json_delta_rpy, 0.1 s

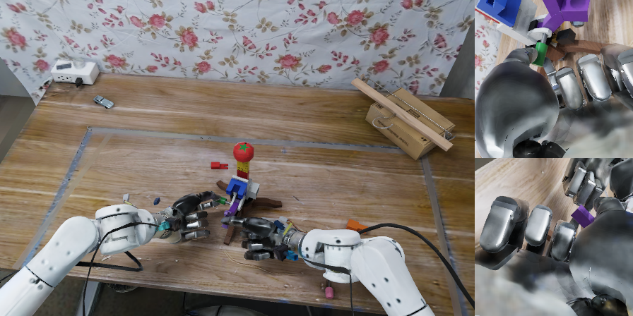R 430 14 110, 32 95 0, -28 10 95, 30, tips 30 -138 245, 30 -178 244, 29 -143 144, 51 -138 138, 63 -148 117. L 501 41 96, 44 -90 -2, 3 3 -100, 12, tips -38 158 226, -39 182 227, -14 157 133, 6 159 130, 23 168 117. Camera 36 -36 891, 60 4 -80, 6 -100 0

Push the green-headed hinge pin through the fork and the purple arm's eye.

{"right": {"position": {"x": -2.6, "y": -2.2, "z": -0.2}, "grip": 0.36}, "left": {"grip": 0.00}}
